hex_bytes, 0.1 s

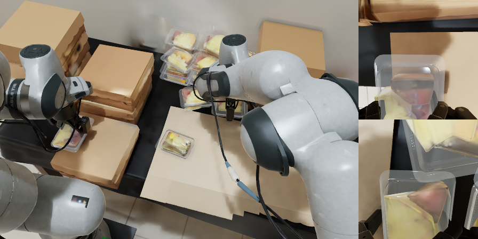R 195 939 662, 10 100 -2, 10 1 99, 89. L -348 844 505, -2 100 -4, 96 1 -28, 64. Camera 954, 0 83 55, 100 0 0

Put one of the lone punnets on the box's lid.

8008008008008008000157F87F67F87FF8057F2BAE
